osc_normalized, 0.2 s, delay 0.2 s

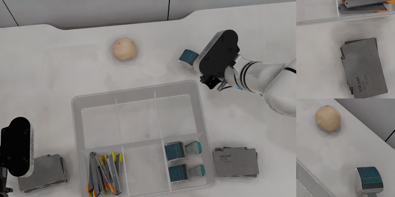R 516 -124 65, 47 25 -85, 71 -68 19, 24. L 311 335 96, 0 1 -100, -100 2 0, 62. Camera 162 54 939, 32 -3 -95, -10 -99 0

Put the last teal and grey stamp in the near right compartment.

[-0.332, 0.064, 0.034, -0.051, 0.049, 0.251, 0.72, 0.000, 0.000, 0.000, 0.000, 0.000, 0.000, -0.99]
